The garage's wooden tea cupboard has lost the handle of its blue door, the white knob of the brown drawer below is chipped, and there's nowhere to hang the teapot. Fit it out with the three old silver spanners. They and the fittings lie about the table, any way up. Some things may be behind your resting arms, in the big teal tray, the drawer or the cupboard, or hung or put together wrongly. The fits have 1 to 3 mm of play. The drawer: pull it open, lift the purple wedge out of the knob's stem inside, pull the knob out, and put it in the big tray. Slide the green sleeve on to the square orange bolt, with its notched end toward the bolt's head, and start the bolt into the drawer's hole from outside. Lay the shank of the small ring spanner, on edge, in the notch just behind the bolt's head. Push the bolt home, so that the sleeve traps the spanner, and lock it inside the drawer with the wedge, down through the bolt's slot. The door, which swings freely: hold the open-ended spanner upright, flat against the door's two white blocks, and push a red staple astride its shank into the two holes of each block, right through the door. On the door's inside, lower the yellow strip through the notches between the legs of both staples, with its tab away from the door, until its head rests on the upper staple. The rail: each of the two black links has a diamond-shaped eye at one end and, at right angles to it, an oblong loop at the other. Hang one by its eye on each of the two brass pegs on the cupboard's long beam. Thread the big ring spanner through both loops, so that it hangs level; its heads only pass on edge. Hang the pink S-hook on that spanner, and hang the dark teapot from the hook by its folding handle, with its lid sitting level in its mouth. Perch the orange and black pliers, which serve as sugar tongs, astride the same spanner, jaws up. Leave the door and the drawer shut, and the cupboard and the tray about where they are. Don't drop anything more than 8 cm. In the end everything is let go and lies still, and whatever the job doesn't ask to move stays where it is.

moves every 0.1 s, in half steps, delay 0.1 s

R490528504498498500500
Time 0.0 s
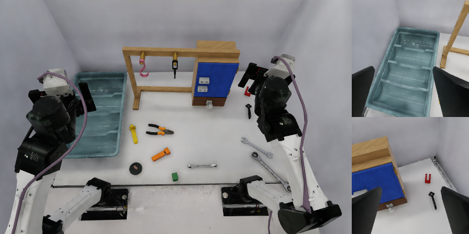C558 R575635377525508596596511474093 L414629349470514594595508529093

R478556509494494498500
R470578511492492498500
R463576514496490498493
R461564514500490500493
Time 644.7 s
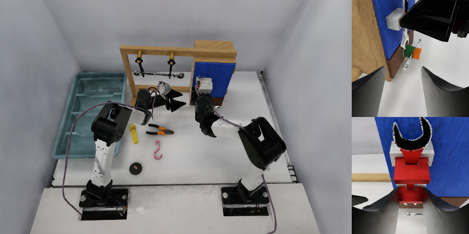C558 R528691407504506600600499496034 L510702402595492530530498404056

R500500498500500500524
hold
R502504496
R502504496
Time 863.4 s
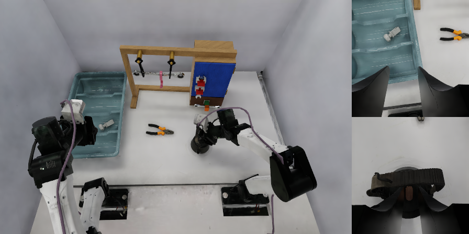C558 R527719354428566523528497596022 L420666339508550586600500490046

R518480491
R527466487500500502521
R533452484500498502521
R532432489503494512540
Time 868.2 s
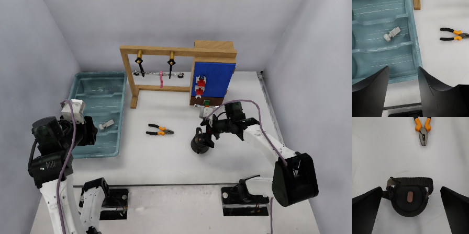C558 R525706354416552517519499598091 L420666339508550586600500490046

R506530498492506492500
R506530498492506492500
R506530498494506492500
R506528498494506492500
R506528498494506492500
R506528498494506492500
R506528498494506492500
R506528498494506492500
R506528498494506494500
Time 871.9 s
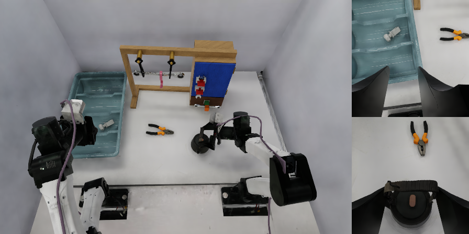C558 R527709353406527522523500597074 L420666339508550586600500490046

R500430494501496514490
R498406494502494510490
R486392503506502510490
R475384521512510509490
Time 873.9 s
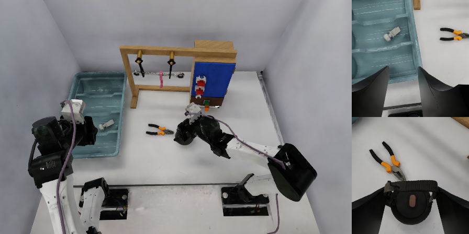C558 R507705366438538569574501567074 L420666339508550586600500490046

R467372564533528528490
R465372558533522528490
R459368562533530530490
R467370560533528528490
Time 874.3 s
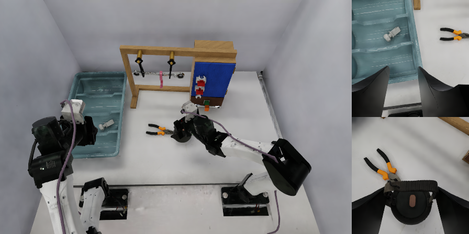C558 R505705369445538574580498560074 L420666339508550586600500490046

R465370556531524529490
R459372560531532531490
R451370570531546529490
R451376566529540529490
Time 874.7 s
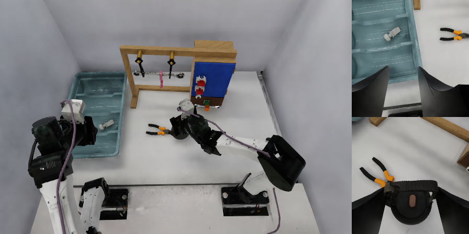C558 R501703372452536580585496552074 L420666339508550586600500490046

R449376566527546529490
R459380568527554527490
R452382578525564525490
R445386577525566523490
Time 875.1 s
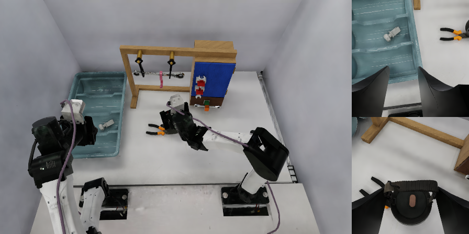C558 R493699379466532589593494537074 L420666339508550586600500490046

R453390570523568523490
R481398555521556521490
R494406552519550519490
R506416548517544517490
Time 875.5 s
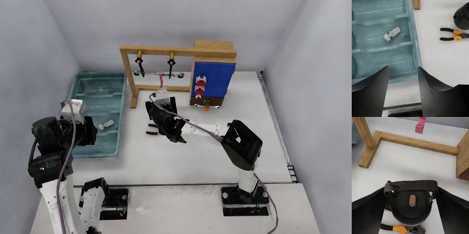C558 R482696387486527595598494517074 L420666339508550586600500490046

R502418550517540515490
R502422548519532517490
R510424544517524517490
R516424541519520517490
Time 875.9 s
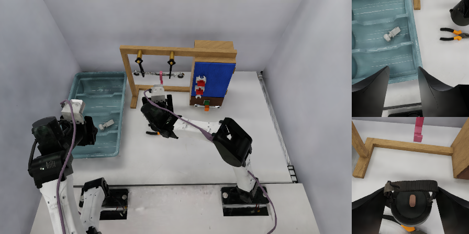C558 R480696391496527596600493506074 L420666339508550586600500490046

R514420541519518517490
R514416543519518519490
R512412545519518519490
R510412546521516519490
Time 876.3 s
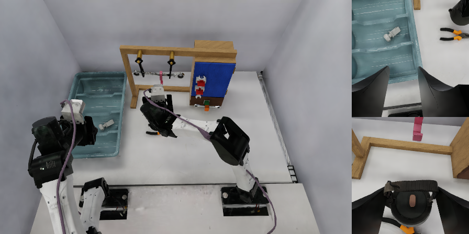C558 R481698393498528596600492504074 L420666339508550586600500490046

R510412538519514519490
R509414532519514517490
R507412528519512519490
R505412526519512519490
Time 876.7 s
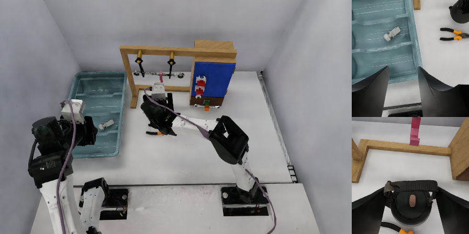C558 R481698395500527596600492503074 L420666339508550586600500490046

R505412526519512519490
R505412526519512519490
R505412526519512519490
R505412526519512519490
R505412526519512519490
R505416524519512517490
R507432518517510513490
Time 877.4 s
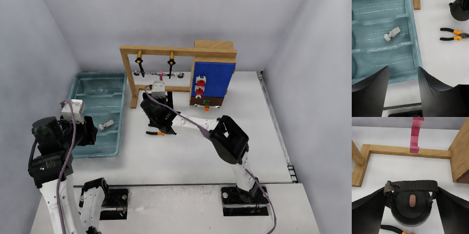C558 R481694397500525597600495501074 L420666339508550586600500490046

R506454508510506510490
R506470502506504506490
R504474500504502504490
R504474500504502504490
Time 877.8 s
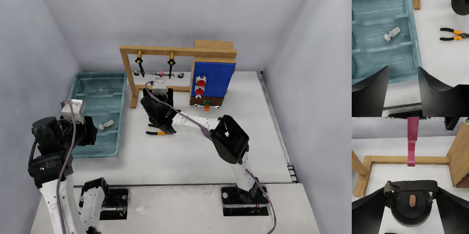C558 R481690398503521598600499497074 L420666339508550586600500490046

R504474500
R504474500
R504474500
R502476500
R502476500
R502476500
R502478498
R502480498
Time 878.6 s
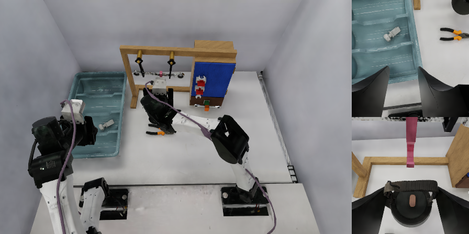C558 R481689398503521598600499497074 L420666339508550586600500490046

R502480498
R502480498
R502480508502502502490
R503480516500502502490
R503480522498504502490
R503490518
R503510514494502496490
R501528512492502492490
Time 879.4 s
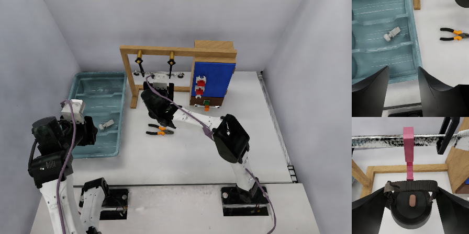C558 R482682402505518598600503495074 L420666339508550586600500490046

R499536514490502492490
R497538518490502492490
R497542516490502494490
R496546510490502492490
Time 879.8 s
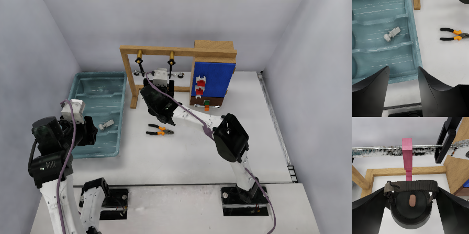C558 R482681404506519598600502493074 L420666339508550586600500490046

R494548502490500492490
R492546500490498494490
R494544500492498494490
R492540500492498496490
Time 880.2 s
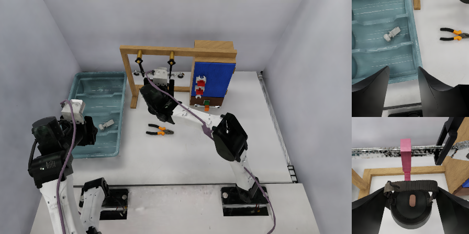C558 R483681404507520598600501492074 L420666339508550586600500490046

R492540500494498496490
R492540500494498496490
R492538500494498496490
R492540500494498496490
R492538500494498496490
R492540500494498496490
R492538500494498496490
R492540500494498496490
R492540500494498496490
R492540500494498496490
R492540500494498496490
R492540500494498496490
R492538500494498496490
R494532500494498496490
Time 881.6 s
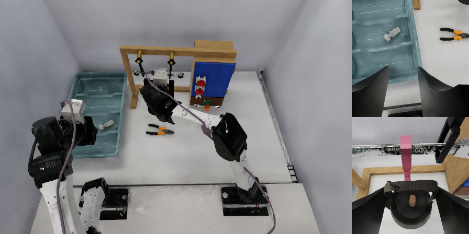C558 R483683405508521597600500492074 L420666339508550586600500490046

R496520498
R496508498
R498504498
R498504498
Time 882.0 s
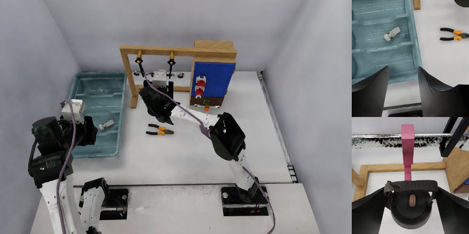C558 R482686405508523597600499492074 L420666339508550586600500490046

R498504498
R496504498
R498506504
R496506510
R497508512
R497508516500498500490
R497506518
R495502518
R493498520504496502490
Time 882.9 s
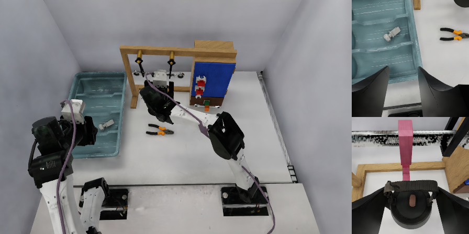C558 R483688406509524597600498491074 L420666339508550586600500490046

R491494522504496502490
R489492521506494502490
R489492521506494502490
R489494523506494502490
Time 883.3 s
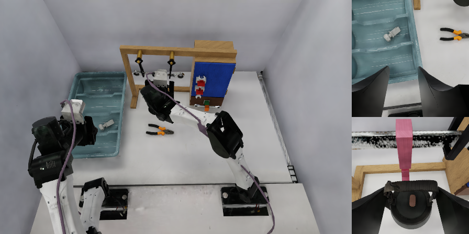C558 R483690409510523597600498491074 L420666339508550586600500490046

R491494518504496502490
R491498518
R491500516
R491498514504494502490
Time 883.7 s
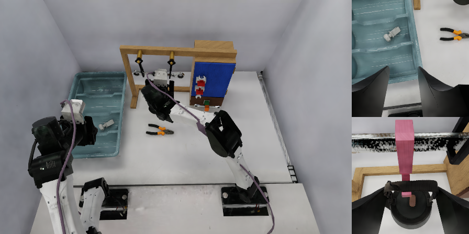C558 R483691411510522597600498490074 L420666339508550586600500490046

R489500513504494502490
R489502515504494502490
R491506512
R492512510
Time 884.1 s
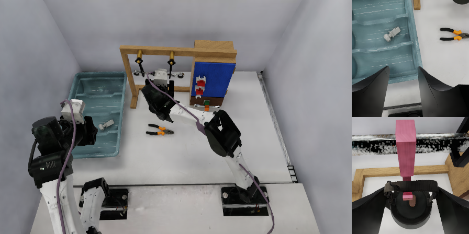C558 R483692412509522597600499491074 L420666339508550586600500490046

R492514508
R492512506
R492518504
R494524504
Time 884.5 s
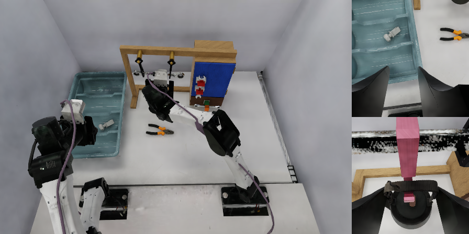C558 R483693413509521597600500491074 L420666339508550586600500490046

R496526502
R496524500500496496490
R498522500498496496490
R498520500498496496490
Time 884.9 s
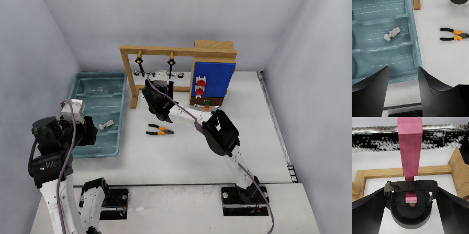C558 R482694413509520598600501491074 L420666339508550586600500490046

R500518500498496496490
R500516500498496496490
R500514498498496496490
R500514498498496496490
R500514498498496496490
R500514500498496496490
R500516498498496496490
R500514500498496496490
R500514498
R500514500
R500514500
R500514500
R500514500
R500514500
R500512500
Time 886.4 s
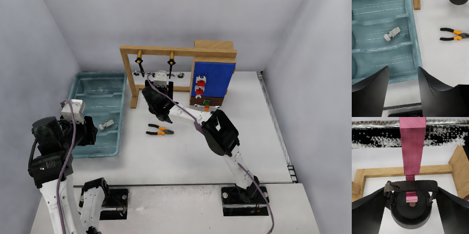C558 R482695413508521597600501491074 L420666339508550586600500490046

R500510498
R500510498
R500510498
R500510498
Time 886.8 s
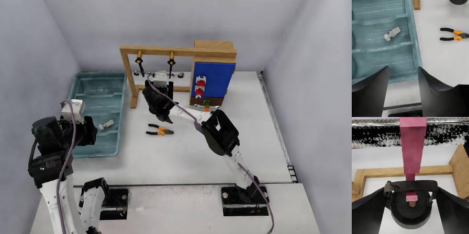C558 R482695414508520598600501492074 L420666339508550586600500490046

R500510498
R500512498
R500510498
R500508498500500498519
R500504500500500500519
R500504500500500500518
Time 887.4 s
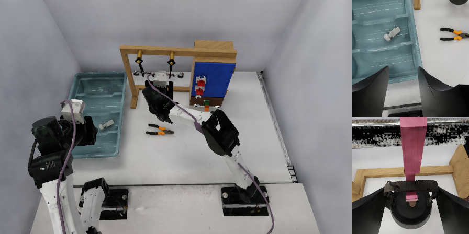C558 R482694414507519598600502492082 L420666339508550586600500490046

R502512498
R506518496494500492500
R506522494492500490500
R505520480492500490500
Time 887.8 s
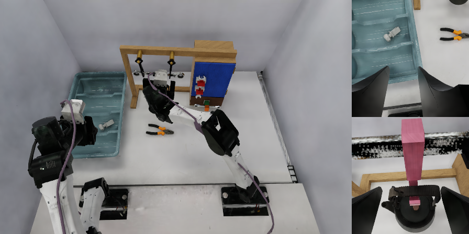C558 R481692415507517598600505492092 L420666339508550586600500490046

R504518464492500490500
R501512436492500490500
R504506412492502490500
R498490420494502494500
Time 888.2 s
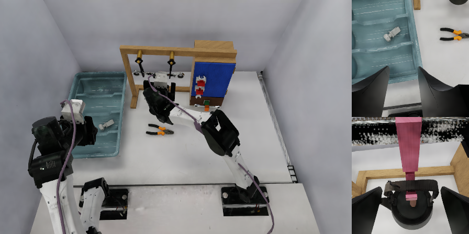C558 R482695412507519598600502492092 L420666339508550586600500490046

R497482426496500496500
R505488438494500494500
R513510441487494487500
R509520444483486483500
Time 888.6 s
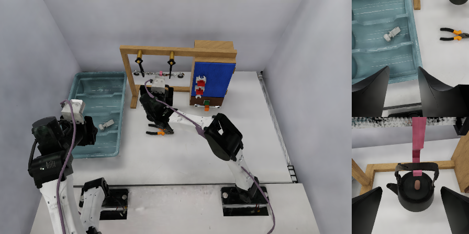C558 R479691403505518598600504494092 L420666339508550586600500490046

R501526442477474479500
R495532444473462475500
R492538446471456471500
R490544448469452469500
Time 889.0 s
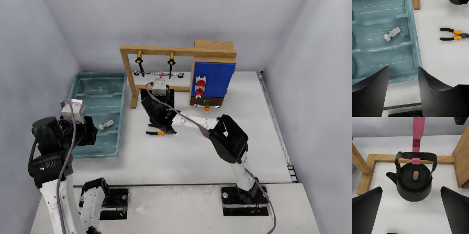C558 R479692398497523597600500503092 L420666339508550586600500490046

R490546454469452469500
R494550456468452467500
R496550456468452467500
R502550458468454467500
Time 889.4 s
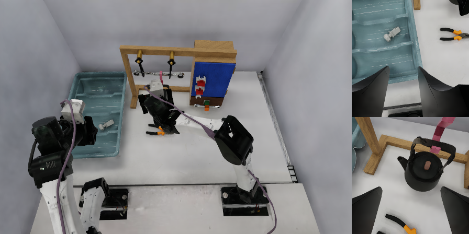C558 R476695394479533592597493524092 L420666339508550586600500490046

R504548456469456469500
R504548454469456469500
R504546452469454469500
R504542452471454471500
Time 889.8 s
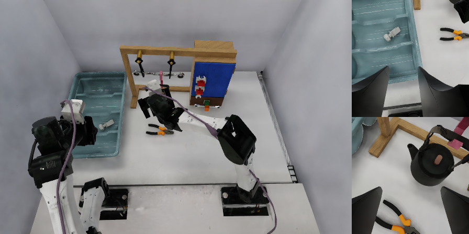C558 R474700391466544583589488543092 L420666339508550586600500490046

R504536452471454471500
R502528452471454473500
R498522452471454475500
R496520454473454477500
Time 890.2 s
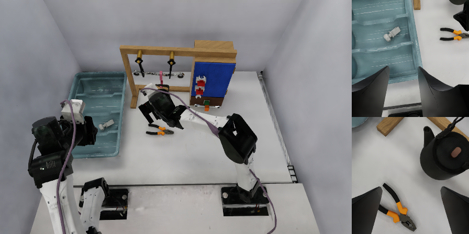C558 R474705388457556570578484561092 L420666339508550586600500490046

R498526454471454475500
R502538452471454473500
R502546450469454471500
R504558450467454470500
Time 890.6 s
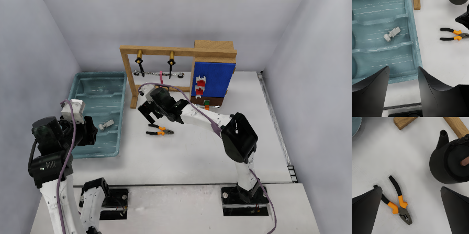C558 R472703385448563558564485575092 L420666339508550586600500490046

R505568446464454468500
R509568444462456468500
R511564443462456468500
R511558441465454470500
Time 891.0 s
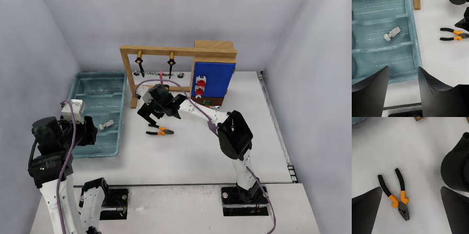C558 R471707383445572542548486587092 L420666339508550586600500490046

R513560439462452468500
R515564435460452468500
R515566439463458470500
R519568439465464472500
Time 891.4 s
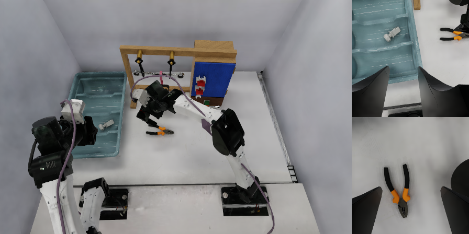C558 R468711380445580525529490595092 L420666339508550586600500490046

R523558443469474477500
R522548451475482481500
R518540457479490485500
R514538463481492489500
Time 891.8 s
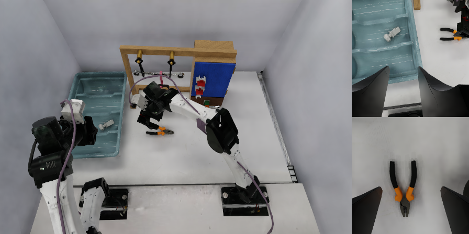C558 R469716378448584514518494598092 L420666339508550586600500490046

R512542465481494489500
R510548465481494489500
R510548465481494489500
R510544465481496489500
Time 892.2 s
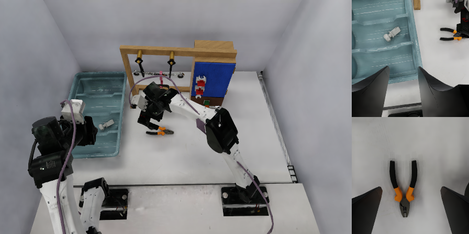C558 R469717378449585514517495598092 L420666339508550586600500490046

R512538465482496491500
R512534465482496491500
R512534465482496491500
R512534463481496489500
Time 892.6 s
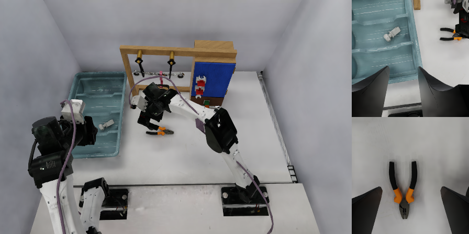C558 R469718378449585514517495598092 L420666339508550586600500490046

R512534463481496489500
R514534463481496489500
R514532465482496491500
R514532465482496491500
R514532465482496491500
R512532463482496491500
R512532463482496491500
R512532463481496489500
R514532463481496489500
R514532465481496489500
R514530465482496491500
R514530465482496491500
R514530463482496491500
R514530463481496489500
R514530463481496489500
R514530463481496489500
R514530465481496489500
R514530465481496489500
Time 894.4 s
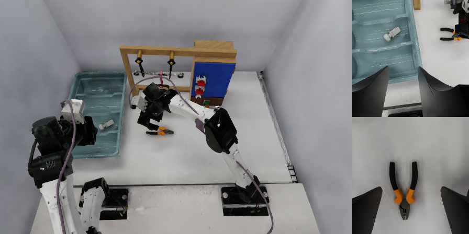C558 R468719378449585513517495598092 L420666339508550586600500490046

R515528467484496491500
R515520471486498491500
R513516471488498493500
R513516471488498493500
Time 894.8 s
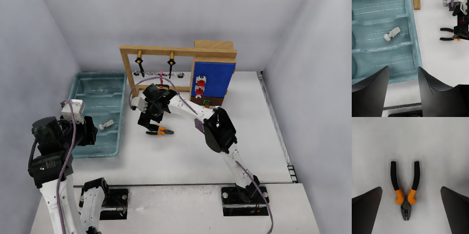C558 R469720377449586511517497599092 L420666339508550586600500490046

R511532475488498493490
R507544478488500493490
R505554480488500493492
R507562478486500493500
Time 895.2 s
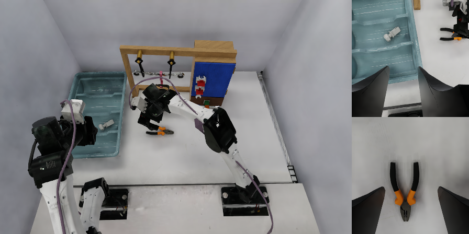C558 R468721378449585512517496599082 L420666339508550586600500490046

R509564476486500491500
R509558474486500491500
R507552474486500493500
R507548474486500493500
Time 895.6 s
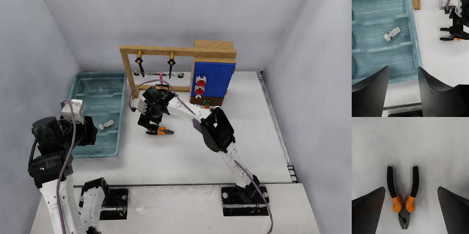C558 R467725378449585512517496599082 L420666339508550586600500490046

R509550472486500493500
R509552470486500491500
R511546469486500491500
R513540469486500491500
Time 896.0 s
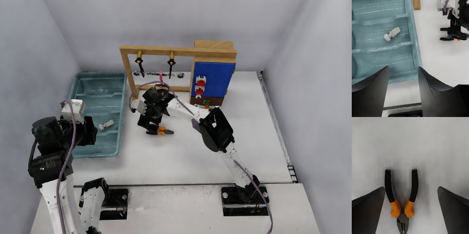C558 R467728379448585512517496598082 L420666339508550586600500490046

R513536467486500491500
R513532467486500491500
R515532467484500491500
R514532465484500491500
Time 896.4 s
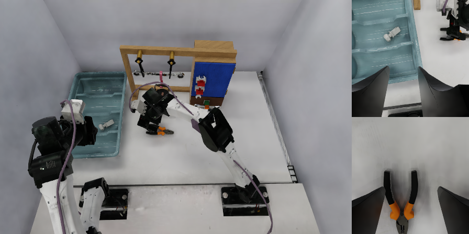C558 R466728379448585512517496598082 L420666339508550586600500490046

R514532465484500491500
R514532465484500491500
R514534465484500491500
R514532465484500491500
R515532467486500491500
R515528469486500491500
R513526469486500491500
R513524471488500493500
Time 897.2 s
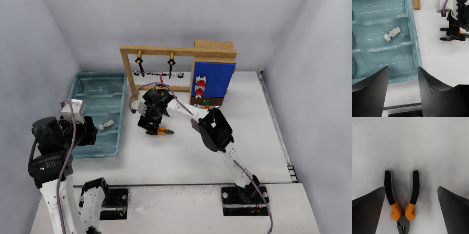C558 R467729379449585512517497599082 L420666339508550586600500490046

R513524471488500493500
R513522471488500493500
R511520471488500493500
R509518474488500493500
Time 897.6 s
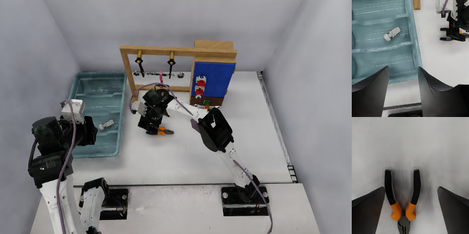C558 R467730378449585511517497599082 L420666339508550586600500490046

R509518474488500493500
R509516474488500493500
R509516474488500493500
R509516474488500495500
R509514474490500494500
R509514474490500494500
R509514474490502494500
R509516476490502494500
R507518476490500494500
R505516476490500494500
